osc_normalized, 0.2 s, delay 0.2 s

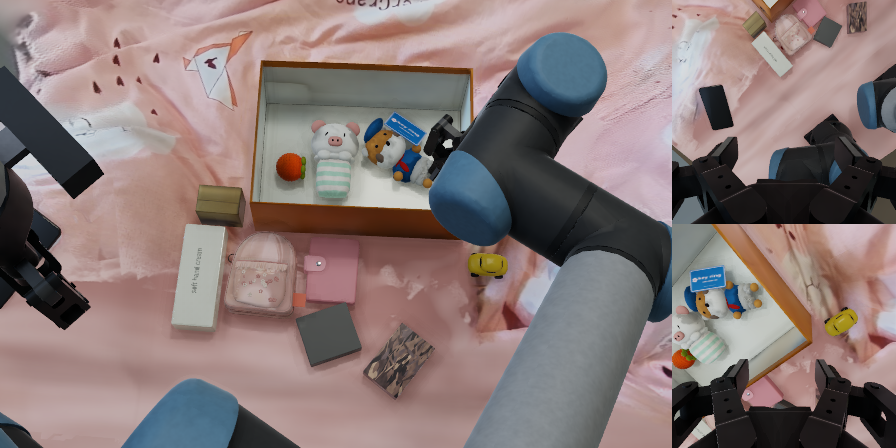R 453 -210 168, -1 17 -98, -61 -78 -14, 59. L 242 157 462, 0 0 -100, -65 -76 0, 85. Camera 83 -93 1071, 33 3 -94, 8 -100 0

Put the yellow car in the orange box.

[-0.048, -0.097, -0.187, -0.007, 0.079, -0.447, -0.38, 0.000, 0.000, 0.000, 0.000, 0.000, 0.000, -1.00]
